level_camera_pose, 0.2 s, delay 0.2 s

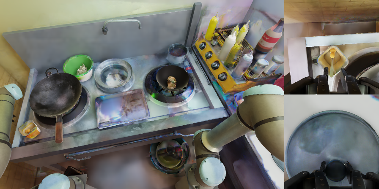R 843 953 248, -1 100 0, -56 -1 83, 41. L -773 863 434, 0 100 0, -12 0 99, 26. Camera 1085, -2 83 56, 100 2 0
R711738312499600500444499583041 L307716359500600500488500599026

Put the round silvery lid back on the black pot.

R710724313500600500444500583036
